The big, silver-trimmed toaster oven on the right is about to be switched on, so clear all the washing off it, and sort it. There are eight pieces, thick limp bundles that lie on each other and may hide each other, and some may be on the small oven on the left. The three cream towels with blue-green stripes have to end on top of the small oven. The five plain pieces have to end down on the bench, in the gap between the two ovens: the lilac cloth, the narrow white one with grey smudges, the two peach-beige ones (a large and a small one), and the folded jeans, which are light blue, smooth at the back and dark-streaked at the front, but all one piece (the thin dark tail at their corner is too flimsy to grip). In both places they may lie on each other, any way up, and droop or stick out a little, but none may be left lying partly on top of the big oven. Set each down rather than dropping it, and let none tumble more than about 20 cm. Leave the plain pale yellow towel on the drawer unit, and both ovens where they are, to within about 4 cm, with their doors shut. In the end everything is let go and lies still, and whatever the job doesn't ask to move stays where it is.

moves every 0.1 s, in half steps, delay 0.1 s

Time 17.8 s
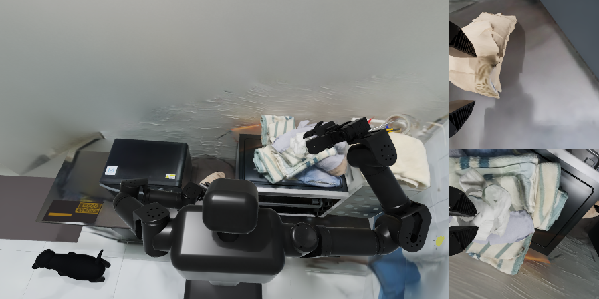C558 R590701386475587543457450575011e642691295 L483835383513591539454540421054e407739336

R478490502505496503490 L494440491
R472488501507494503490 L494434491504500497500
R466486502507494505490 L497428496506502497500
R465488500507494505490 L495428497
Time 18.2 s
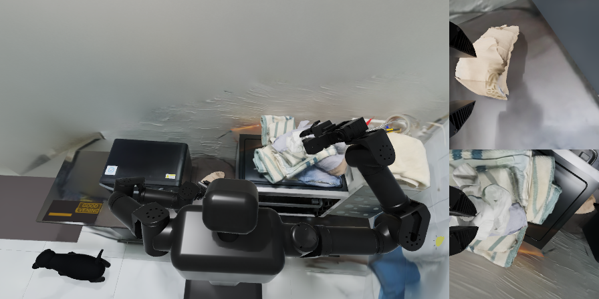C558 R584698387471584545456446572011e642691296 L482821380514591540454542421054e403734336

R468490502507494503490 L498430502506500497500
R464490502505494503490 L497430507508500497500
R460490501505494505490 L496430503506502497500
R458490501507494505490 L497424507506502497500
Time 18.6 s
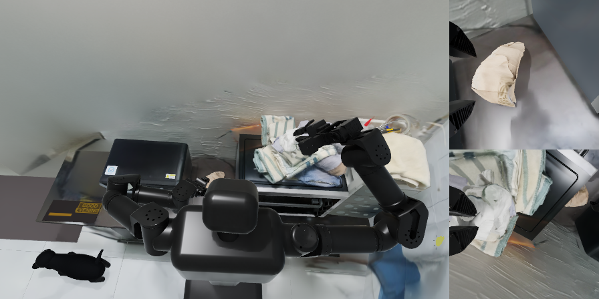C558 R578697387467582547455442568011e642690298 L481809381515589543455545423054e399729335

R474494501504496501490 L499450504
R472496501504496501490 L499448506506500497500e486488488
R462496503505496503490 L497436507506500497500e481484485
R454496502505494503490 L499426504505502495500
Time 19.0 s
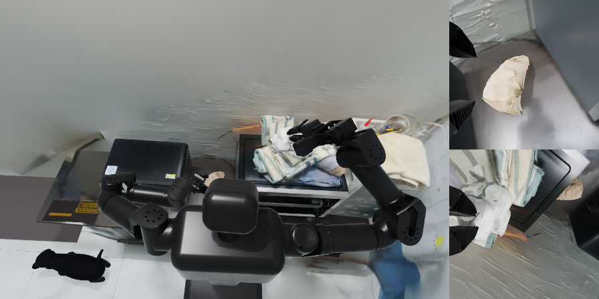C558 R571696388464579549454439564011e642690300 L480797382517588545455547424054e396724334

R469498499 L501448506506502497500
R471500499502496502490 L499448506506500497500
R462502503 L497436505506500497500
R454504502504496501490 L495422509508500497500
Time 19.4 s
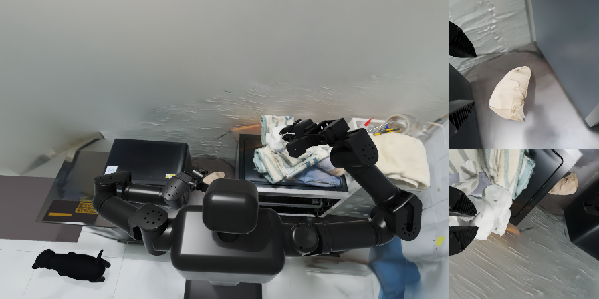C558 R564695388461578549453437562010e641690303 L480786382519586547455551426054e393720332

R470502501 L499448506
R472506501 L491450506506502497500
R462508503500498502490 L481438505505502495500e470478459
R453512500 L477424510507502495500e467474453
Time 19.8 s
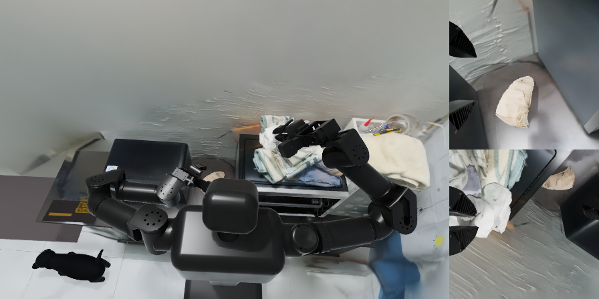C558 R557696389459576550452436560010e640690308 L479774383521584550455554429054e390715329

R474508503 L487456504
R464512502 L476460504506500497500
R448518505500500498491 L462452503508502497500
R457516499 L468460506508502497500
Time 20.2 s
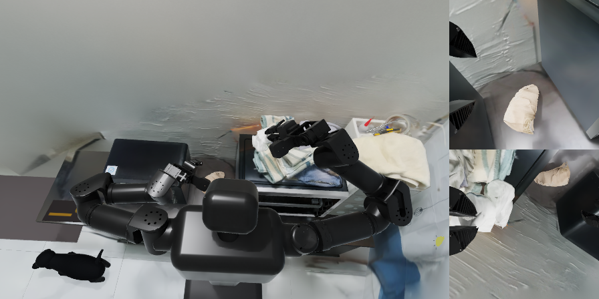C558 R549698389459576550452435560010e638689314 L474764384524582552456557431054e384710320

R460518501 L463468507506502497500
R446524505498500498491 L446468503506502497500
R433532500 L433462512509500496500
R435530501497498496491 L433470510508502497500
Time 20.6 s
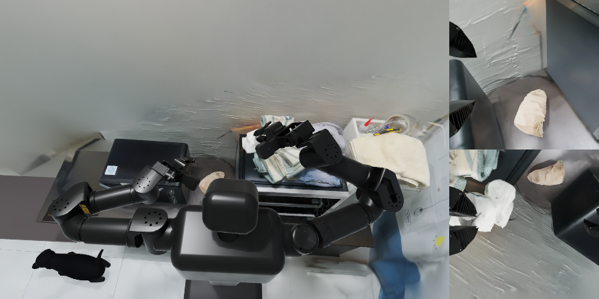C558 R538702390459577549451437560010e633688324 L465757384528579555456561434054e379701303

R436528503 L426476509508500497500
R438528503498500498491 L424480509508500497500
R440532503495500497491 L426482505506502497500
R437534501495498497491 L426484507506500497500e513462435
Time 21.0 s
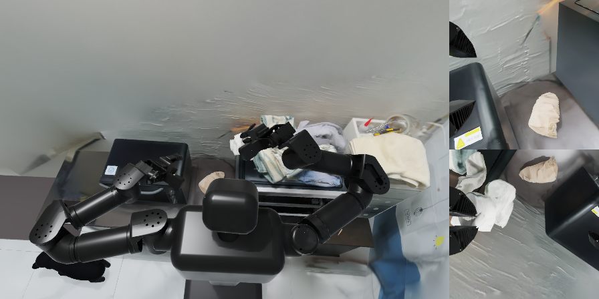C558 R524708391461579547450439561010e623686337 L449753385532575558456566439054e379693282

R440534503495500497491 L426484507507500495500e513462447
R444540504495502495491 L425488503506502497500
R446544503495500495491 L423488503504500497500
R450546503495500495491 L426486505506500497500
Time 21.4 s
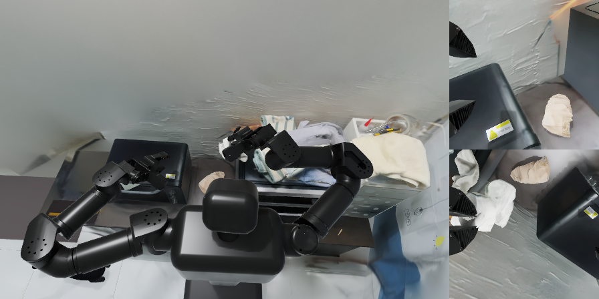C558 R513715391463581545448442563010e614685346 L437750386535572560456569443054e381688273

R458554503493502495491 L456492504
R464562500491502494491 L484498503
R469564499488502492491e457500524
R475566498488502492491e461502521
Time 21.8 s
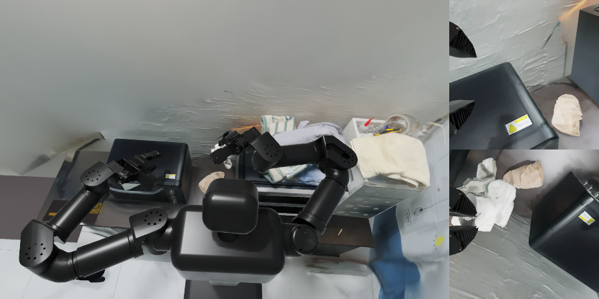C558 R504726391466585540446448566010e604686353 L429748387535570562457571444054e382687270

R482568499490504492491
R486570498488504492491
R491572495488502490491
R497574496488504490491
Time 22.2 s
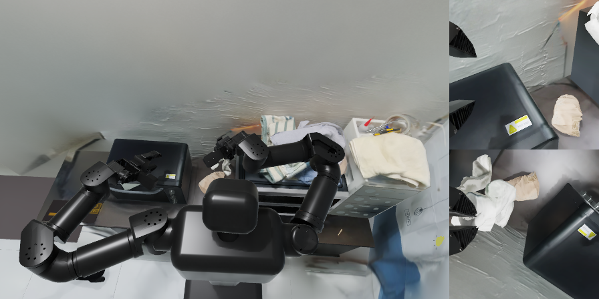C558 R500739391472590534445456571010e596688357 L430748387535570562457571444054e382687270

R499574494486504490491
R499574496486504492491
R499576496486502490491
R499574494488502490491
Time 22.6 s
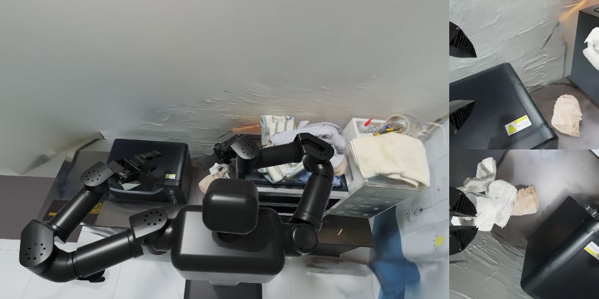C558 R499753390479594526444466576010e591692359 L430748387535570562457571444054e382687270

R501572494488504490491
R501576494486504490491
R501574494486504492491
R501574492488502492491
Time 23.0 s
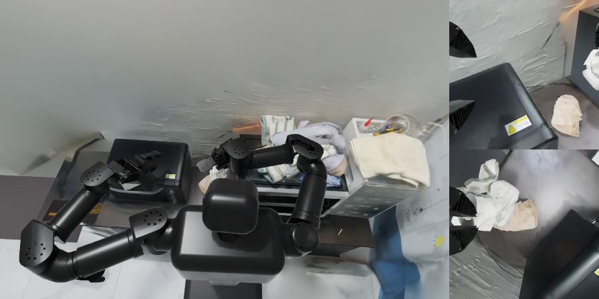C558 R499768389486597518443477579010e586698361 L430748387535570562457571444054e382687270

R499576492488502490491e468524506
R499574494488502490491
R501572496490504492491
R501574496491504494491
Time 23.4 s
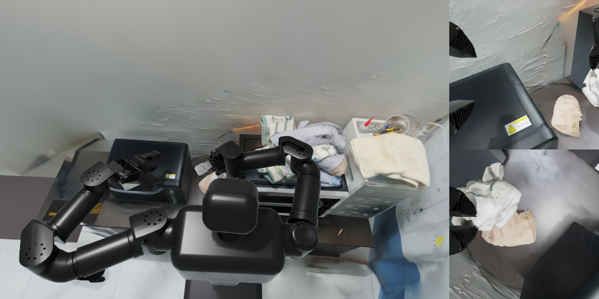C558 R499784388493599510444488582010e580704362 L430748387535570562457571444054e382687270

R501570494491502494491
R501570496493502495491
R499572494493502495491
R503550493495500497491
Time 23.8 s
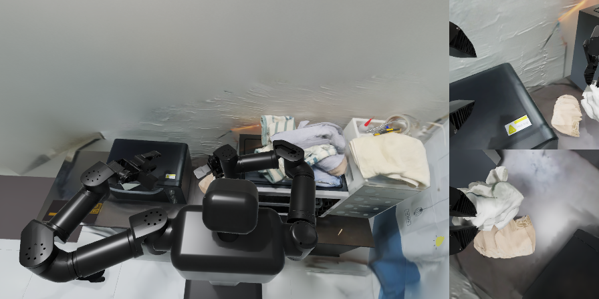C558 R498796387496600505444494583010e576710362 L430748387535570562457571444054e382687270

R501540496
R502544498498500498491
R503552493
R501550496
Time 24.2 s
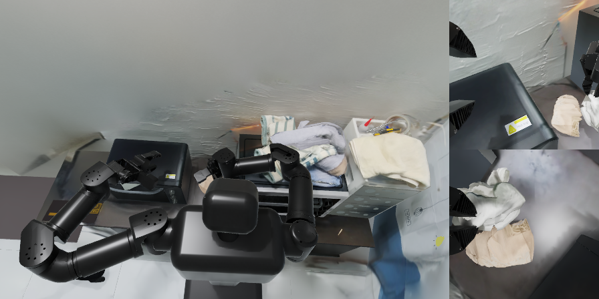C558 R498806386497600503444496583010e574715361 L430748387535570562457571444054e382687270

R501532496
R501528496e499528492
R500530498e500532490
R501534492
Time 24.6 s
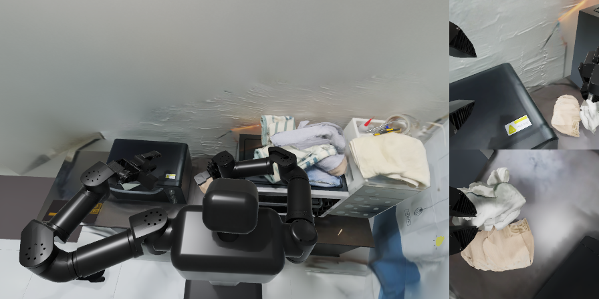C558 R498811386498600503444496583010e573719360 L430748387535570562457571444054e382687270

R501520496
R500516498
R502518498
R501518496
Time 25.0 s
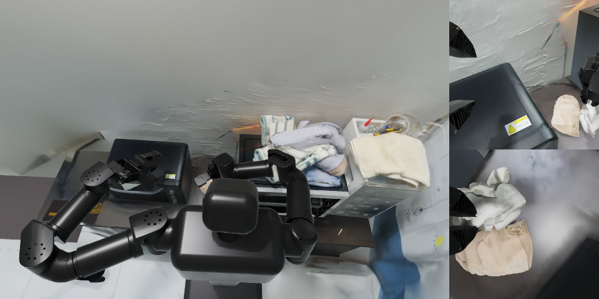C558 R498815386498600503444496583010e572722359 L430748387535570562457571444054e382687270

R502516498
R500516498
R502516498e501522492
R501516496e503524491
